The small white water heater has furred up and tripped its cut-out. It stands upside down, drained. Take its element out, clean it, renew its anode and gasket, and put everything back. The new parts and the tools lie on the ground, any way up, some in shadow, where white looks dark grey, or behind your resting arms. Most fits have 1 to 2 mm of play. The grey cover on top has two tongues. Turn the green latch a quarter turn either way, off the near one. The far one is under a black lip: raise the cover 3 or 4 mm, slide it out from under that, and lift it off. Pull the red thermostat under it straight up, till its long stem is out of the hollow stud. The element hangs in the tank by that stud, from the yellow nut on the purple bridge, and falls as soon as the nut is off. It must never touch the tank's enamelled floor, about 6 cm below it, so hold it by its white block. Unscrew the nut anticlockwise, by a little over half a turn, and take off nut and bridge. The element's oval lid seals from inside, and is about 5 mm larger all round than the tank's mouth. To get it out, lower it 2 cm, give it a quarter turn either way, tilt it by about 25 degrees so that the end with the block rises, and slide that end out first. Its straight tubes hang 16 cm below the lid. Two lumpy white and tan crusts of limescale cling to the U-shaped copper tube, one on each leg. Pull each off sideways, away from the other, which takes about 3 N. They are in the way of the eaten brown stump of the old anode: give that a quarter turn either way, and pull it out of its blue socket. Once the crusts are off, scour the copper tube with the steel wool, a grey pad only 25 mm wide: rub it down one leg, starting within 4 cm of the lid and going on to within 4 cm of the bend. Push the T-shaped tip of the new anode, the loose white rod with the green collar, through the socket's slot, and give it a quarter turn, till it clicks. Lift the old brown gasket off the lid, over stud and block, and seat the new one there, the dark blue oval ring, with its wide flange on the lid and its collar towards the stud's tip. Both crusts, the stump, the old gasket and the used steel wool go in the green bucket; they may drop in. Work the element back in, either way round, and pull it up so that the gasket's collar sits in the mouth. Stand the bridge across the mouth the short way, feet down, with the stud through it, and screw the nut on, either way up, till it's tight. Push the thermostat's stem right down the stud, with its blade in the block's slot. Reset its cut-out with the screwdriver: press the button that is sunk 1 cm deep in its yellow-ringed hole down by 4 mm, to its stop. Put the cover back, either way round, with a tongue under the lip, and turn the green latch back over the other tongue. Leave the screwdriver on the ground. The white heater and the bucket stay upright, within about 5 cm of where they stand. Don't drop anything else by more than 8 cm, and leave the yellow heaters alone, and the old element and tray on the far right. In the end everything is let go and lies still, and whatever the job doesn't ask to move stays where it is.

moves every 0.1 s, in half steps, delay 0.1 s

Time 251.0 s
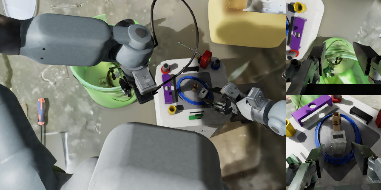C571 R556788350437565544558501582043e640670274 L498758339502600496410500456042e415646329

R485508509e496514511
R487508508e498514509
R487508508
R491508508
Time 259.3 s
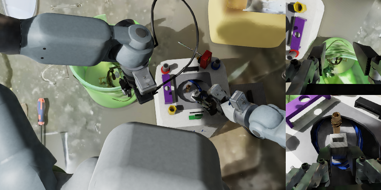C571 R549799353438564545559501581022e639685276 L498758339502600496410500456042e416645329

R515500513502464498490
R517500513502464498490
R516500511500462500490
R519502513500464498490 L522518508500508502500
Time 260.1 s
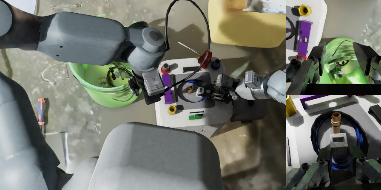C571 R552799355424564511515500599022e633687288 L506764342500600498406499466042e427647335

R512498508500476500490 L552550519502518502500
R510500512500486500490 L533534514500510502500
R510500510500488500490 L529530515502510500500
R509500504500482500490 L534532516504512499500
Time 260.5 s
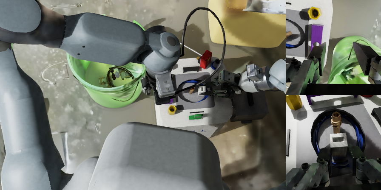C571 R553799355423564500501501600022e629688293 L514771345500600500403500476042e437651339

R508498511500484500490 L532536510502512502500
R508498513500488500490 L527530511500510502500
R507500507500490500490 L520522510500506502500e516532511
R505498503e499512496 L516518509502504500500e510532510
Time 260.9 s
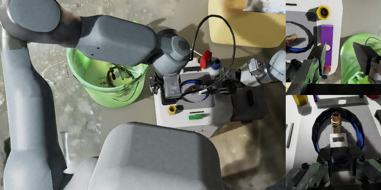C571 R554799357424564492490501599022e626690297 L520777347498600501401498484042e443654341

R503494504e508510488 L519516503502504500500
R502492502 L515512503502504500500
R502494500 L513510506500504500500
R502494498 L511510506500504500500e503526506
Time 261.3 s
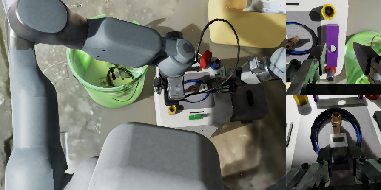C571 R554798357424564491489500599022e626691297 L523779347499600502401499487042e445658342

R502494500 L511512506e501530506
R502492500 L512512500500502500500
R502494500 L507506503
R502496500 L504502501
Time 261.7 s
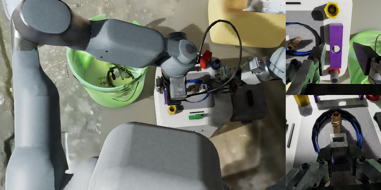C571 R554797357424564491489501599022e626691296 L524781348498600503401499489042e446661343

R502498502
R502498502
R502498500
R502498500
R502498502
R502498500
R502498500
R502498500
R502498502
R502498502
R502498500
R502494500
R504490501
R504488501
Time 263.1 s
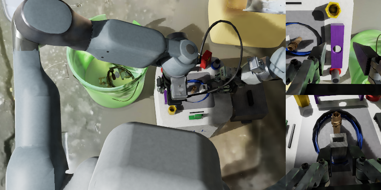C571 R554797357424564491489501599022e627690296 L525781348498600503401499489042e447661343

R502488502
R502488500498502498490
R502486500
R502486500
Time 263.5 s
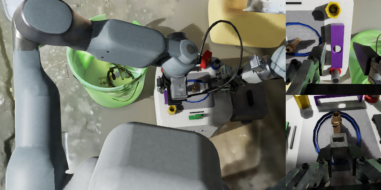C571 R555795357424565491490501599022e627689296 L525781348498600503401499489042e447661343

R502488500
R502492500
R502496500
hold
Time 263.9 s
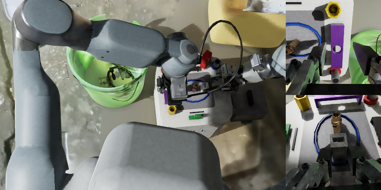C571 R555794357424565491490502599022e628688295 L525781348498600503401499489042e447662343

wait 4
L500524500
L502542502
L498542498
L496534501e495540505
L498530502e491540504
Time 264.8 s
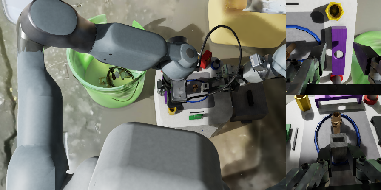C571 R555794357424565491490502600022e628688295 L525788349498600503401498490042e448666344

L500528498
L500518502
L500516502
L498516500e492524501
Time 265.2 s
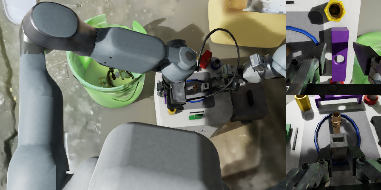C571 R555793357424565491490502600022e628688295 L525792349498600503401499489042e448671345

L498518500e490528500
L500516498
L498514502
L498508502500500498460
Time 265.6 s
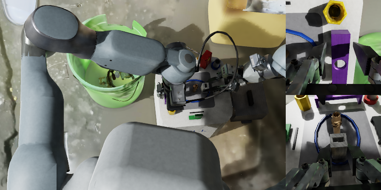C571 R555793357424565491490502600022e628688295 L525795349498600503401499489042e447675345

L498504502500500498460
L496502501500500500470
L496502501500500500474
L496502499500500500474
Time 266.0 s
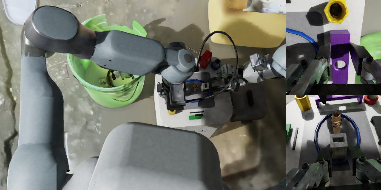C571 R555793357424565491490502600022e628688295 L525795349499600503401500490027e447675345

L496500499500500500474
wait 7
L500468500
L500434500
L534430506
L562448505
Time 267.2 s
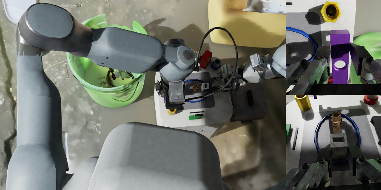C571 R555793357424565491490502600022e628688295 L525787349498600502401499489027e447672345

L561468501e539510503
L558482505e539518503
L560496503
L557500499
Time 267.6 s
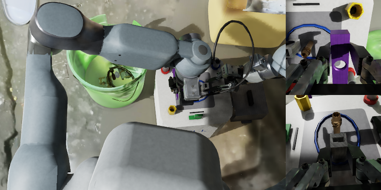C571 R555793357424565491490502600022e628688295 L537783349499600503400499490027e454672345

L545500502
L535500502
L528500499
L526500499
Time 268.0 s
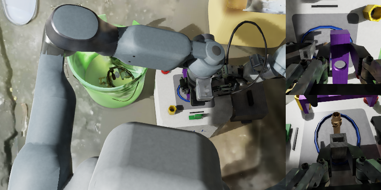C571 R555793357424565491490502600022e628688295 L543783349499600503401499490027e461674345

L524498498
L522498498e510516500
L520498498e508516500
L522500498
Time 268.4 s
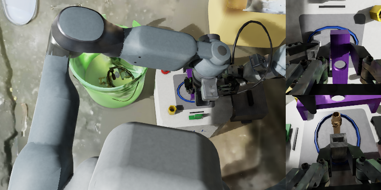C571 R555793357424565491490502600022e628688295 L547783349499600503401499489027e463675345

L520500498
L512500500
L508498499
L506498499
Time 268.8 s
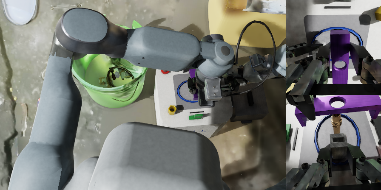C571 R555793357424565491490502600022e628688295 L548784349499600503401499489027e465676345

L506498497
L506498497
L506498497
L506498497
L506498497
L504498497
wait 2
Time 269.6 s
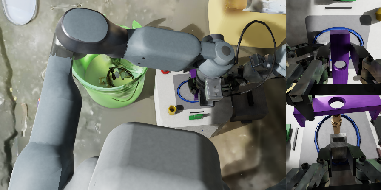C571 R555793357424565491490502600022e628688295 L549783349499600503401499490027e465677345

hold
L502508498500504498490
L502514498501506496490
L500524498
L496528499
L496532499
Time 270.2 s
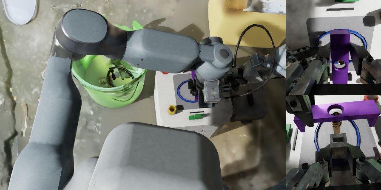C571 R555793357424565491490502600022e628688295 L550787348501600503400501492027e464679345

L498530502
L498530502e500534498
L498532500e498538498
L500526498
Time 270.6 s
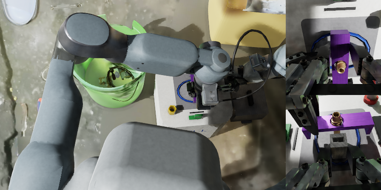C571 R555793357424565491490502599022e628688295 L549793348501600503400501493027e465683344

L500520500
L499512504500500500515
L498506502500500500515
L498502502500500500513
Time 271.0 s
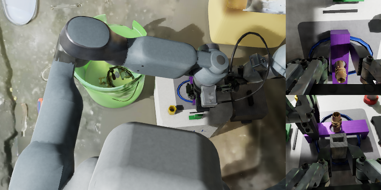C571 R555793357424565491490502599022e628688295 L549795348501600503400501492037e465685344

hold
hold
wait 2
L500472502
L498442502
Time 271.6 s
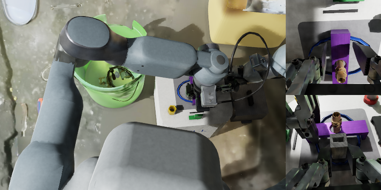C571 R555793357424565491490502599022e628688295 L549795348501600503400501492040e465685344

L503430504
L505438503e490474502
L502466500
L502486500
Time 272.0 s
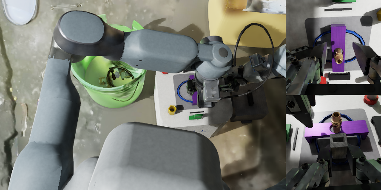C571 R555793357424565491490502599022e628688295 L549783348501600503400501493040e462680345

hold
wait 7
L484478483492492491500
L467458464484486483500
L451466468481478485500
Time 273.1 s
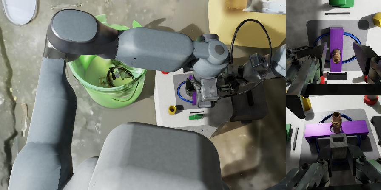C571 R555793357424565491490502599022e628688295 L546779345507600498401506486040e455680345

L447484469476474490500
L449504479477472494500
L451516487477470498500e443510490
L474514491486482499500e473498495
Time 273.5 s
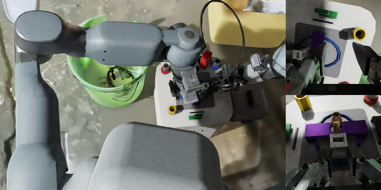C571 R555793357424565491490502599022e628688295 L536778340514598483406507465040e439681344

L473516499490486500500
L473512497488482500500
L469516498486482501500
L481512497490488500500
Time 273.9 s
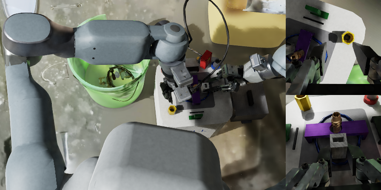C571 R555793357424565491490502599022e628688295 L530780340516596477411504455040e433682342

L486510499494490499500
L487508496494490499500
L485510495492490500500e485496497
L487510494494490499500e487494496
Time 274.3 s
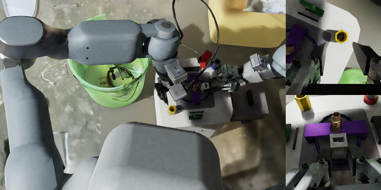C571 R555793357424565491490502599022e628688295 L528781339518594473414502448040e429684341

L482510501496492501500
L484508499494492501500
L491506498496494501500
L496506499
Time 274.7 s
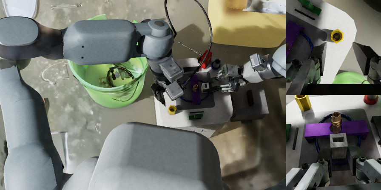C571 R555793357424565491490502599022e628688295 L525782339520594471417500444040e427683340

L500504498
L499504496
L499504496
L500504498
L500504498
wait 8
L508520499498510500500
L513536495498518500500
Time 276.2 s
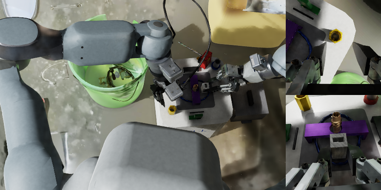C571 R555793357424565491490502599022e628688295 L526783339519594470416500446040e428684341

L511536496498516502500
L506530497500508502500
L506526497
L505524493500502500500
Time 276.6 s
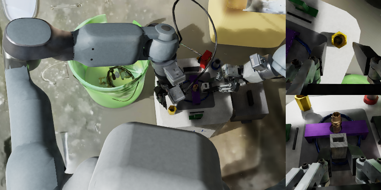C571 R555793357424565491490502599022e628688295 L528790338516594469412499452040e433687342

L503514495
L502512498
L502512500
L503514495
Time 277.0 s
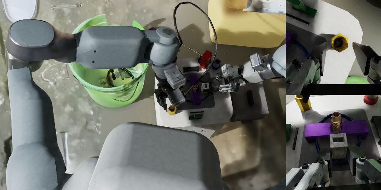C571 R555793357424565491490502599022e628688295 L528793337516594468412499452040e434689342

L503514495
L503514495
L502510498500502500460
L500504500500502500460
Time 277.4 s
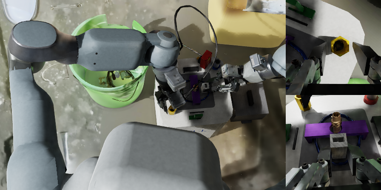C571 R555793357424565491490502599022e628688295 L529795336516593468412499452029e435690342

L500500502500500500471
L500500502500500500476
L500500502500500500476
L500500502500500500476
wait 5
L500466500
L500432500
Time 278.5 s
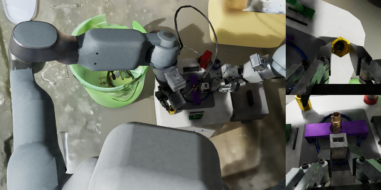C571 R555793357424565491490502599022e628688295 L528794336515593467412498453025e434689342

L510414508502494498490
L512420512502488498490
L510452510502476500490
L510476510502466500490
